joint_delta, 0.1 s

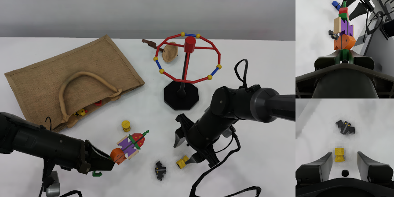R joints 24 111 -53 32 39 60, 236 -75 78, -11 34 -93, 83 55 10, 44. L joints -6 96 -27 -72 54 -83, 182 115 143, -6 -79 -61, -64 -44 63, 17. Camera 4 1 698, 54 4 -84, 3 -100 -2

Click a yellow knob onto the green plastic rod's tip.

R500510504495505501499 L500500500500500500483
